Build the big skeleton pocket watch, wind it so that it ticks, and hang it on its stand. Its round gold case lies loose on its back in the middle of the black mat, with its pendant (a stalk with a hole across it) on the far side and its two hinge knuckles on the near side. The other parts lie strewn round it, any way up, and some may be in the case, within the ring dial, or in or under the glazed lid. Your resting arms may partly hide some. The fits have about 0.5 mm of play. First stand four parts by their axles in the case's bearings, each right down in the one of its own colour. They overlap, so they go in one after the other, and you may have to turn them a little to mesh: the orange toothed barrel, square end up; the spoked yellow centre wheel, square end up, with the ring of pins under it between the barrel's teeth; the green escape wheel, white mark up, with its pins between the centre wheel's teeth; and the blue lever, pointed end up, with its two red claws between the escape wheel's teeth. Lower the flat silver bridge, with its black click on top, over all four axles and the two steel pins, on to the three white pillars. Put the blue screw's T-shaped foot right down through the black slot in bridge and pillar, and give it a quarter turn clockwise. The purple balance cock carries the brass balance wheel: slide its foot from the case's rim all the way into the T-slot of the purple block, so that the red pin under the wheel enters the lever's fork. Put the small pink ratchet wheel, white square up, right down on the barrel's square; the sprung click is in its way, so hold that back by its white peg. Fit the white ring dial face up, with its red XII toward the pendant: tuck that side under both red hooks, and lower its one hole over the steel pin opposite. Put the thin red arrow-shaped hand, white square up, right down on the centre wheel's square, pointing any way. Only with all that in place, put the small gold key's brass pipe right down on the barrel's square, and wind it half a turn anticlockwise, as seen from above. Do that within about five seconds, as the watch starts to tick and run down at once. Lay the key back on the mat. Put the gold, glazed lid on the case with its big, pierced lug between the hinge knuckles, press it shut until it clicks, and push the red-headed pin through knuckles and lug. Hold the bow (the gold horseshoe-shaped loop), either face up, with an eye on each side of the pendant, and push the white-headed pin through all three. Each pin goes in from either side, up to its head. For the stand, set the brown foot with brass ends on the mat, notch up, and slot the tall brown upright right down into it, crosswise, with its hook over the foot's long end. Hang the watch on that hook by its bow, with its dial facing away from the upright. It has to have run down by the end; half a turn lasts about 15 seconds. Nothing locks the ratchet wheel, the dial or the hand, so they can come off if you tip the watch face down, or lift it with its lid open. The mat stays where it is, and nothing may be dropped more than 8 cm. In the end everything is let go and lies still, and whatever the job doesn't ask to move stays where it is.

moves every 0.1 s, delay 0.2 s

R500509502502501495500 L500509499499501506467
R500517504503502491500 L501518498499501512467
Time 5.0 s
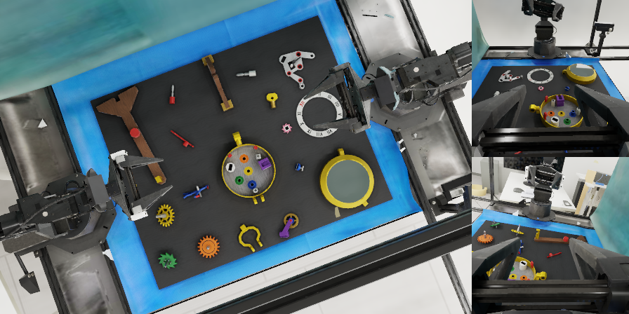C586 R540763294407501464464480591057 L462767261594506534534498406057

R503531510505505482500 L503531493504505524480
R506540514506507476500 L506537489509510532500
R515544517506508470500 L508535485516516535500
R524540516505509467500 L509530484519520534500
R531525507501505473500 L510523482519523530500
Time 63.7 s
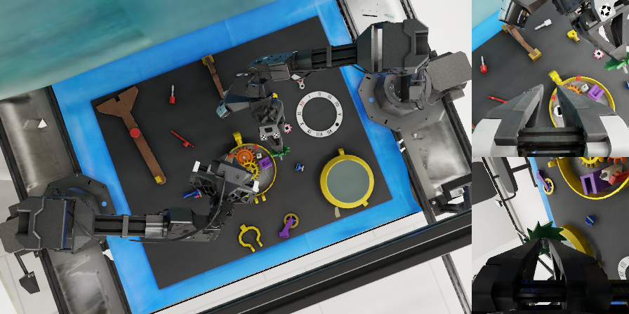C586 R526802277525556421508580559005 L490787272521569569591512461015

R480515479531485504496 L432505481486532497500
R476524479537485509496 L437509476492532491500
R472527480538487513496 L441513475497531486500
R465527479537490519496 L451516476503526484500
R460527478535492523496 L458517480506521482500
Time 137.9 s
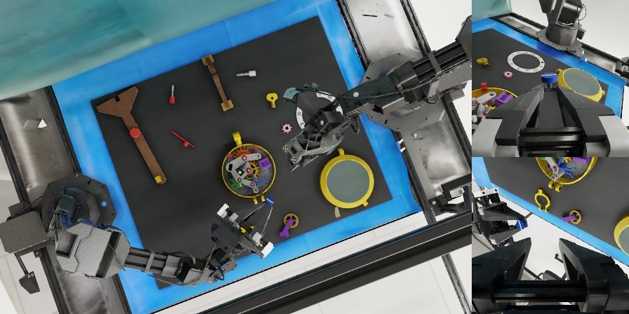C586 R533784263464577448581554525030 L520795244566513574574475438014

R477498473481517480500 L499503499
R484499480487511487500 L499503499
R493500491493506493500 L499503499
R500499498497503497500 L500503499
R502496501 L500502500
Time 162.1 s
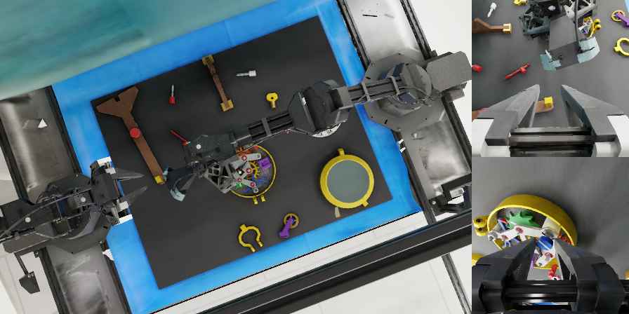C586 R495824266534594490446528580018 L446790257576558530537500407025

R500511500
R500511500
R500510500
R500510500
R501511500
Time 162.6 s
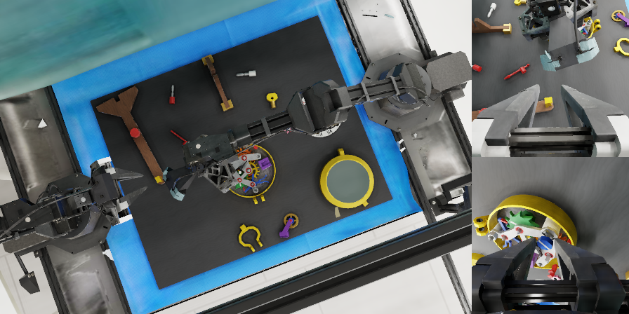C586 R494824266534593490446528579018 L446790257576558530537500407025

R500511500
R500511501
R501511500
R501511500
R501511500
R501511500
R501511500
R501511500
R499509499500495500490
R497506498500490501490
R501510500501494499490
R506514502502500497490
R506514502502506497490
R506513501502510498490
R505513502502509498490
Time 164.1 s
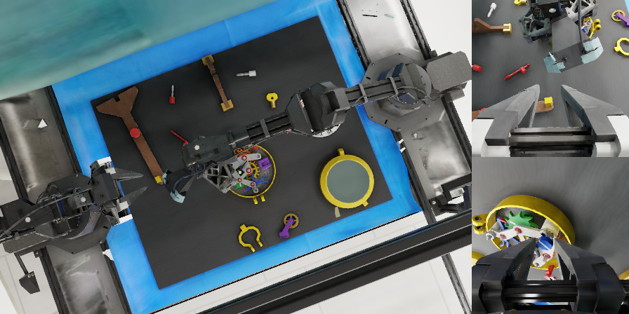C586 R494824266534594490444529578018 L446790257576558530537500407025

R505512502501507497490
R503509500501499499490
R499506499501492501490
R502509499501492499490
R504510501502495498490
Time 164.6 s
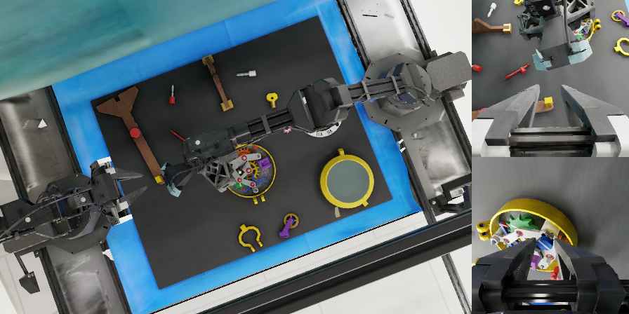C586 R494824266533593487449529581018 L446790257576558530537500407025

R504510500501497498490
R504511500501498498490
R504511500502498498490
R504511500501498499490
R504510500
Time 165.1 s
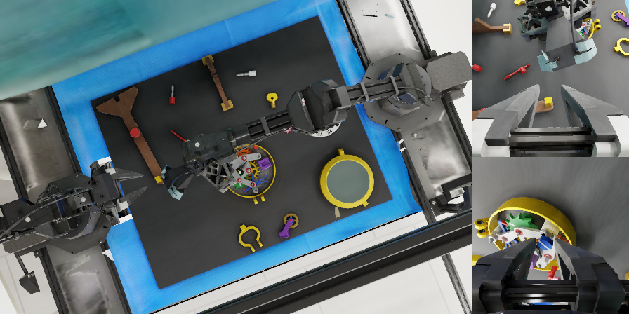C586 R493824266534593488447529580018 L446790257576558530537500407025

R504510500
R504511500502498498490
R504510500502498498490
R504510500
R503510500
R504510500
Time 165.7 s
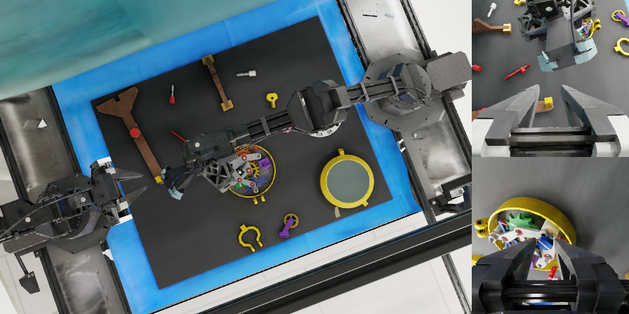C586 R493824266534593488447529580018 L446790257576558530537500407025

R504510500
R503511501
R503510501
R503510501
R504510500
R503507500501498499490
R502504500501499500490
R502501500
R501498500501499501490
R501495500
R500492500500499502490
R501494500
R501494500
R501494500
R501494500
R500494500
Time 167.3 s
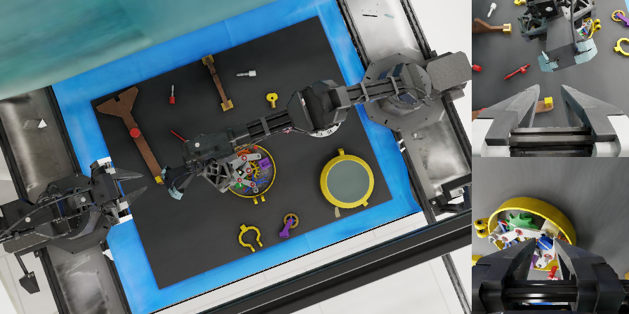C586 R493824266534593488447529580018 L446790257576558530537500407025

R501493500
R500494500
R500494499
R500495498
R500495499
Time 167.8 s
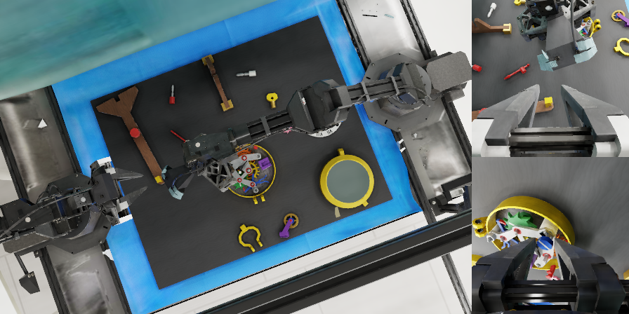C586 R493823267533594489447528580018 L446790257576558530537500407025

R501497499
hold
hold
hold
hold
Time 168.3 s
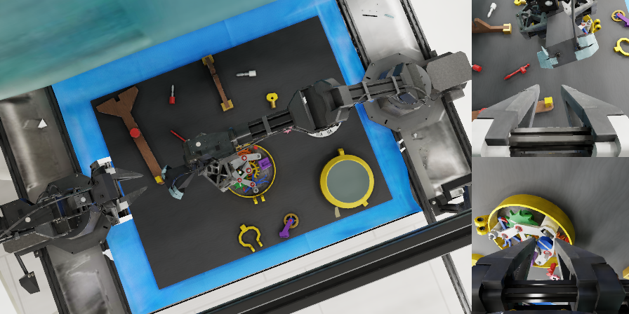C586 R494822267532594489446528579018 L446790257576558530537500407025

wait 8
R500499499501499499490
R501497499502498498490
R502500499502498498490
R504508501502499497490
R503512502502500497490
R502511503
R502512502502500497490
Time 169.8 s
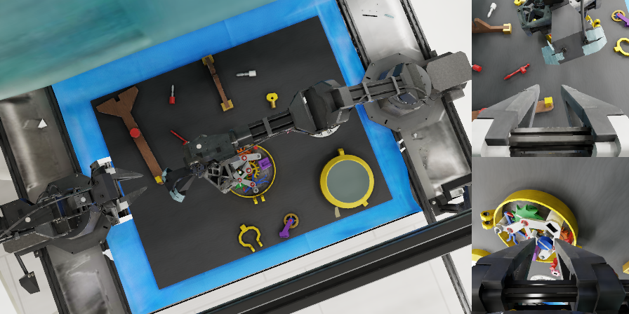C586 R494819266533594491445527579018 L446790257576558530537500407025

R502511502
R501512502
R501512501
R500510501
R500506501
R500503500
hold
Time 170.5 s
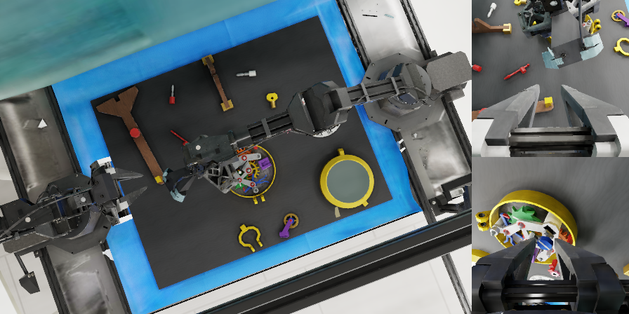C586 R495822267535593492445527579018 L446790257576558530537500407025

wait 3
R500502500
R500503500
R501504501
R502506501500501499490
R503507501
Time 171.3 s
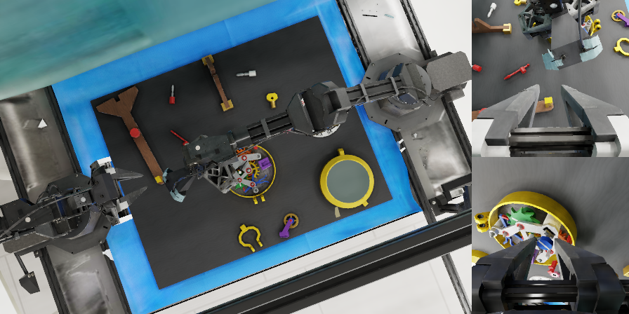C586 R494822267535593492445527579018 L446790257576558530537500407025

R503507502501500498490
R502507501
R502508502
R500509500
R499511500
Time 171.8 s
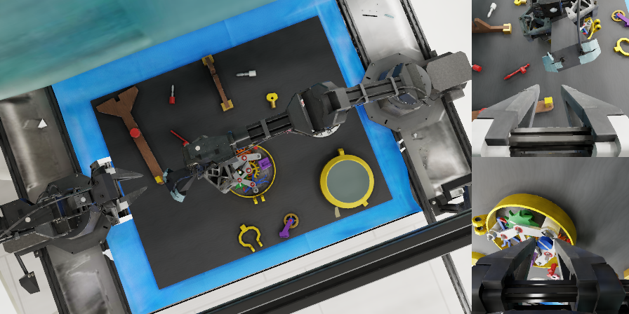C586 R495824267535593492445527579018 L446790257576558530537500407025

R499510500
R500511500
R500510501
R500510500
R500510501
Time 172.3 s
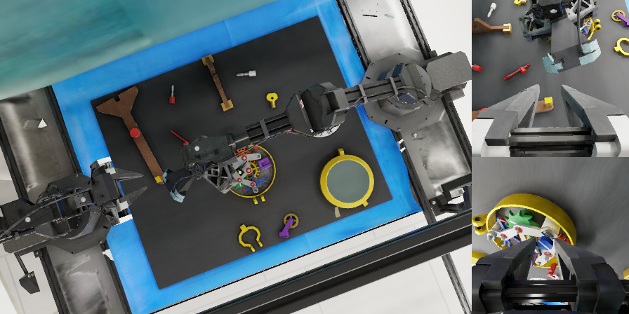C586 R494824267536593492445528579018 L446790257576558530537500407025

R499511501
R500510501
R500510501
R500510501
R500511500
R500510500
R500510500
R500510500
R500510501
R500510500
R500510501
R500510500
R499509499499496501490
R497507498499491502490
R500510500500495500490
R504513502501501497490
R505514502501507497490
R505514503501512497490
R504513503501511497490
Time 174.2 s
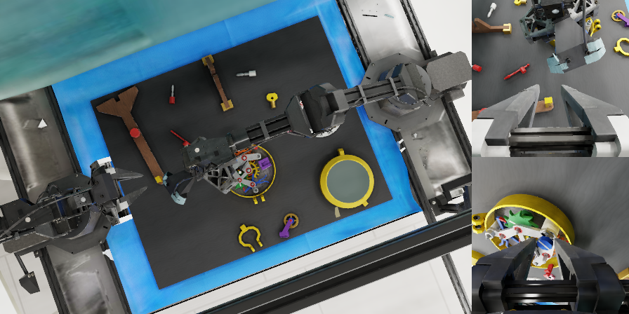C586 R494824266535594493442528577018 L446790257576558530537500407025

R504513503501507497490
R501509501501499499490
R499506499500493500490
R501509500500493499490
R503511502501496498490
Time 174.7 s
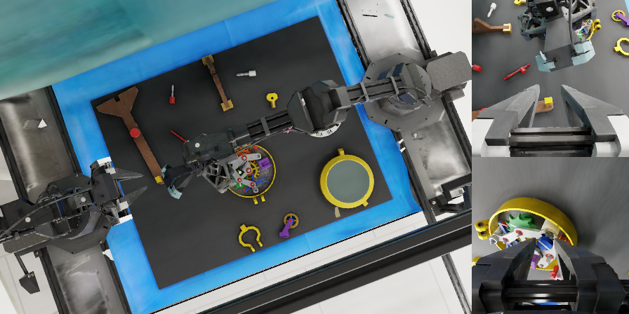C586 R494824266534593489449528582018 L446790257576558530537500407025

R503511501
R503510501
R503510501
R503511501
R503511501
R503510501
R503511501
R502510501
R503511501
R503510501
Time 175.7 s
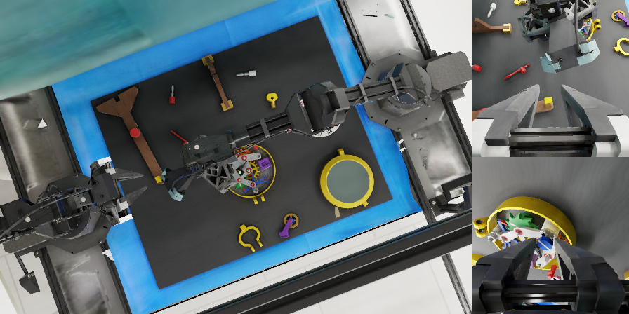C586 R494824266534593490446528580018 L446790257576558530537500407025

R503510500
R503510500
R503511501
R502510501
R502508501
R502504500500499500490
R501502501
R501498501
R500496501500500501490
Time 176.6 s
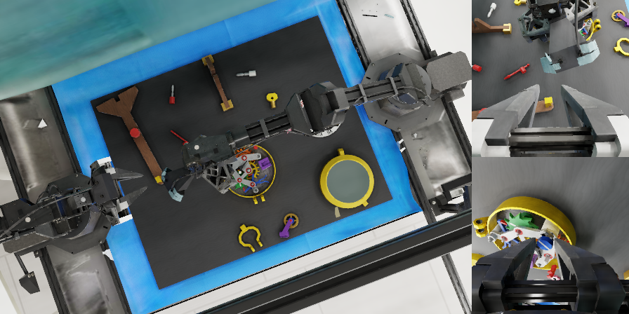C586 R494824266535593491446528579018 L446790257576558530537500407025

R500493501
R500493501
R499494501
R499494501
R499494501
R499494500
R499494500
R500494500
R499494500
R499495500
R499494500
R499495500
R499496500
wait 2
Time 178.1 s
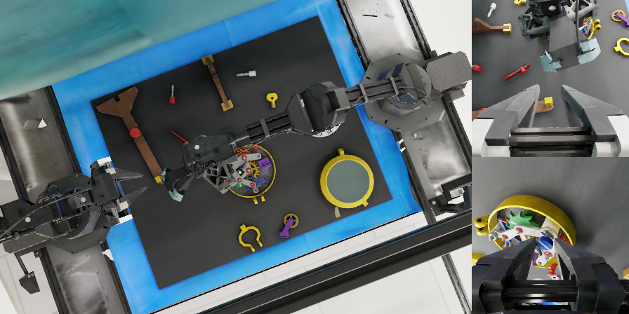C586 R494823266534594491446528579018 L446790257576558530537500407025

hold
R504502501500499499490
R508503503501499498490
R506502502
R502501500500499500490
hold
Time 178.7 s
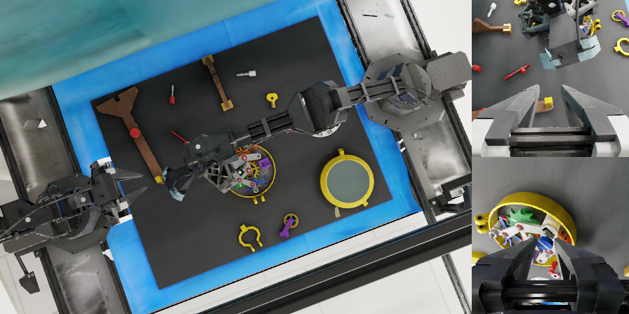C586 R495822267535593491446527580018 L446790257576558530537500407025

hold
R502502500
R502503500
R502503499
R501502499
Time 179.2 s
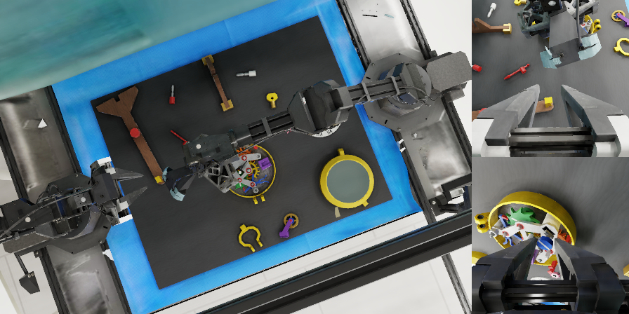C586 R494822267534594491445527579018 L446790257576558530537500407025

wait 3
R500503501
R501504501500500499490
R501505501
R502507501
R501508501500500498490
R501508501
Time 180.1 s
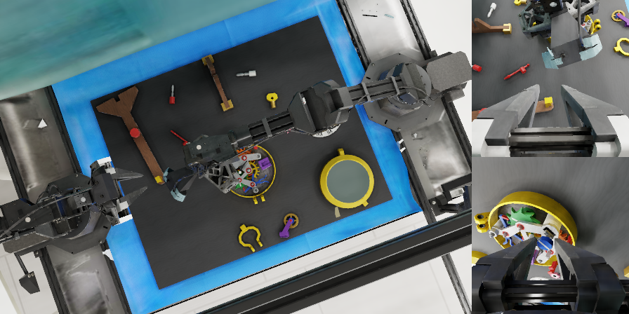C586 R495823267534594491445527579018 L446790257576558530537500407025

R500509501
R500511500
R499513501
R498516500
R498515501
R498513501
R500512500
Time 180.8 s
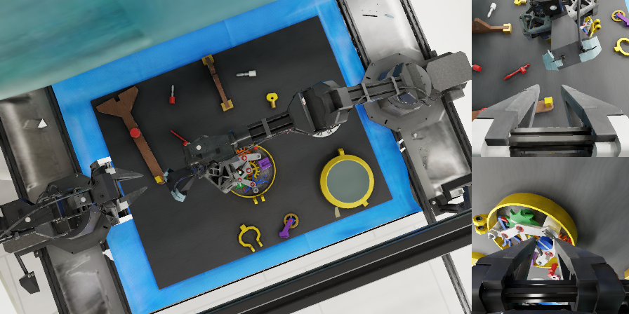C586 R495824266535593491445528579018 L446790257576558530537500407025

R500512501
R500512500
R500512501
R500511501
R500511501
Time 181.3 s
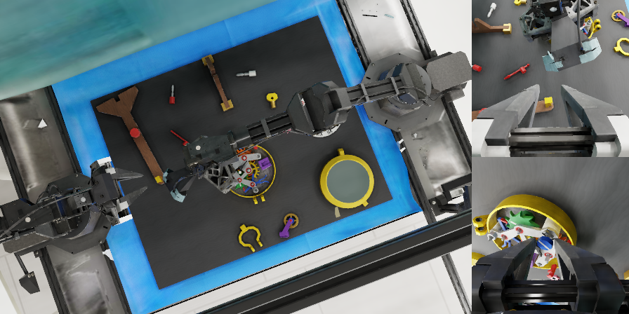C586 R494824266535593491445528579018 L446790257576558530537500407025

R501511500
R501511500
R501511500
R500510501
R500510501
R500510501
R500511501
R500510501
R501511500
R501511500
R500511501
R499509500501496500490
R497508499500491501490
R501511501501496499490
R506514502502502497490
R506514503502508496490
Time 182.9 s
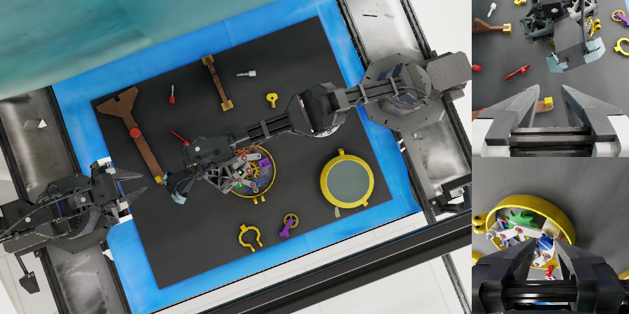C586 R494824266534594492440528575018 L446790257576558530537500407025

R505513503502512496490
R505513503502511496490
R505513503502508497490
R502510502501500498490
R499507501501494500490
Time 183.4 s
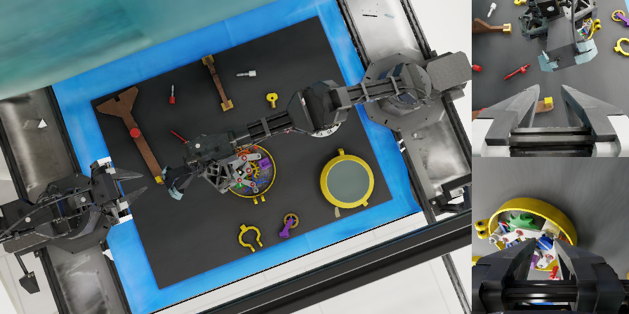C586 R494824266533594488450528582018 L446790257576558530537500407025

R501509501501494499490
R503511502502497498490
R503511502502499497490
R503511502
R503511501
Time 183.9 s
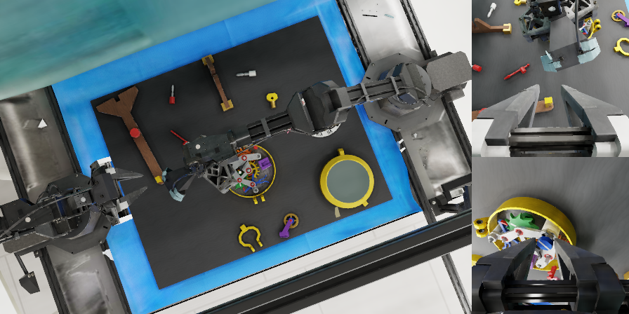C586 R494824266534594490446528579018 L446790257576558530537500407025

R503510501
R503511501
R503511501
R503511501
R503511501
R503510501
R503511501
R503511502
R503511502
R503511501
R496503507501507499490 L499488500
R488494513501514501490 L498478500
R479496528502529500490 L499468500499500501500
R473500542502540499490 L500465501499500502500
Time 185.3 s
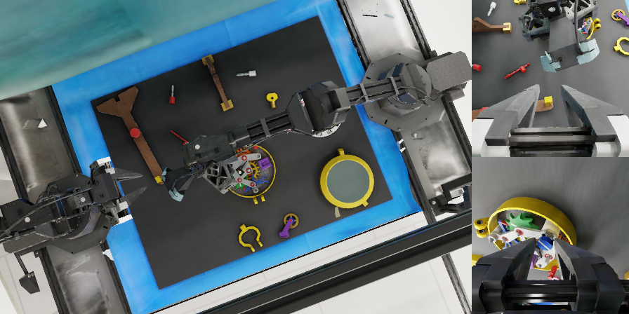C586 R493824266534594489448528581018 L446788256575558530537500407025

R468502552501546499490 L501472502499500503500
R467504554500547500490 L502482502499500504500
R470507551499545500490 L501494502499500503500
R473509548498543499490 L500502501499500502500
R481511534498531500490 L499502501
